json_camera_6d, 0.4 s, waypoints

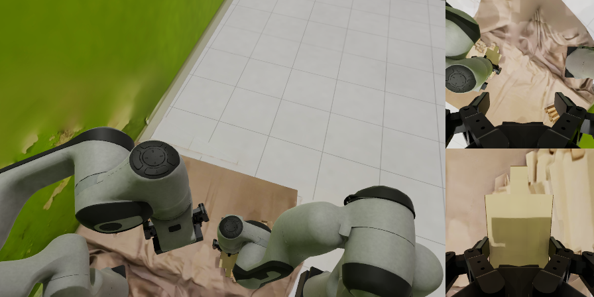R 33 402 1062, 3 53 85, 99 11 -10, 73. L -107 202 661, -2 57 82, -95 24 -19, 85. Camera 1173, 1 -54 -84
{"right": {"position": [0.033, 0.402, 1.062], "rotation": [0.151, -0.840, 0.521, 0.988, 0.114, -0.104], "gripper": 0.073}, "left": {"position": [-0.107, 0.202, 0.661], "rotation": [0.307, 0.783, -0.541, -0.951, 0.240, -0.193], "gripper": 0.085}}

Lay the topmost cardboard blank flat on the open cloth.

{"right": {"position": [-0.115, 0.381, 1.068], "rotation": [0.153, -0.831, 0.534, 0.988, 0.127, -0.086], "gripper": 0.062}, "left": {"position": [-0.107, 0.202, 0.661], "rotation": [0.307, 0.783, -0.541, -0.951, 0.240, -0.194], "gripper": 0.085}}
